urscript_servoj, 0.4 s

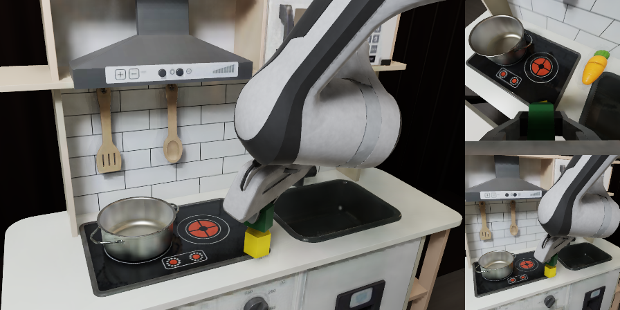R joints 16 -19 -2 -170 21 166 8, 362 78 77, 25 16 -96, 52 -86 -1, 26. Camera -114 359 399, 83 -40 -39, -42 -91 5
servoj([0.2726, -0.3387, -0.0343, -2.9712, 0.3625, 2.9029, 0.1414])
rq_move(171)

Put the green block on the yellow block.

servoj([0.3160, -0.2993, -0.0664, -2.9746, 0.4142, 2.9582, 0.0901])
rq_move(72)
